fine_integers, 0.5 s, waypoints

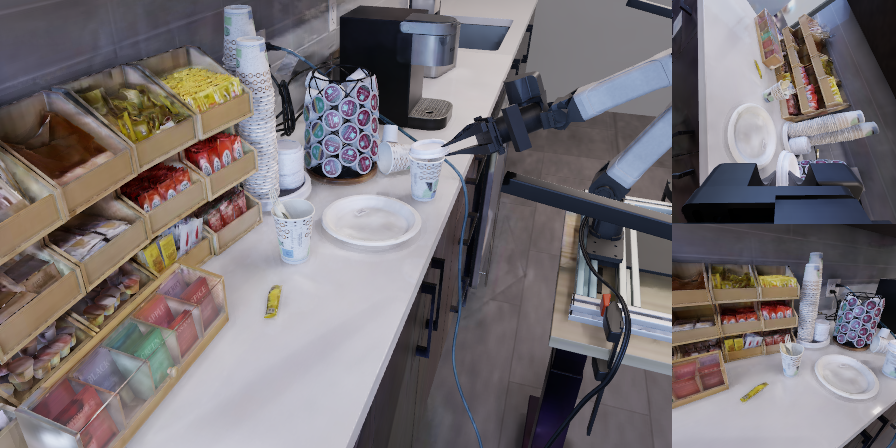R 349 33 177, 78 55 -30, 47 -19 86, 17. Camera 119 1219 681, 33 -80 -50, -92 -38 0
34891,3255,17719,14925,17747,16382,1679

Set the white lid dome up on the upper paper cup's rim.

35719,-3225,19808,14577,17374,16093,1264
